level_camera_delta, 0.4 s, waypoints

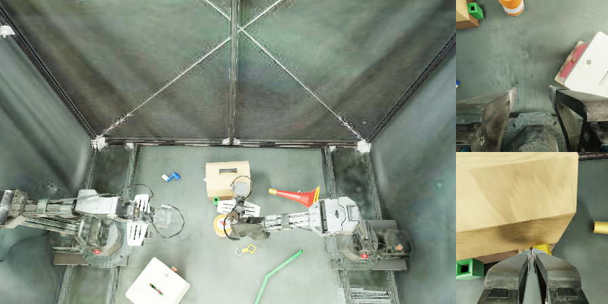R 52 1160 386, 8 71 70, 99 1 -12, 0. L -236 1010 236, 28 96 -1, -5 0 -100, 37. Camera 1245, 1 89 45, 100 -1 0

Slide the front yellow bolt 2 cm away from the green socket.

R494481481499499499500 L552493542507522503463
